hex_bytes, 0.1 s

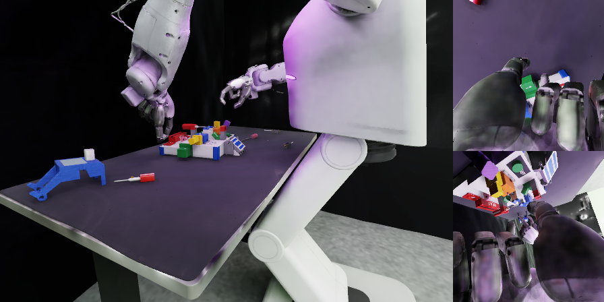R 15 67 1007, -29 82 -49, 96 26 -13, 36, tips -41 -72 200, -38 -116 199, -18 -75 99, 1 -78 90, 19 -87 80. L -213 155 729, -27 96 -3, -8 0 100, 33, tips -45 75 198, -43 117 198, -17 75 101, 3 76 93, 21 82 84. Camera 243, 0 26 97, 100 0 0

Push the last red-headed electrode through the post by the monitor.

8008008008008008009838008008008008008008008008008008008008008008008315DE8C58167766FB9FC800800800800800800800800800800800800800800800
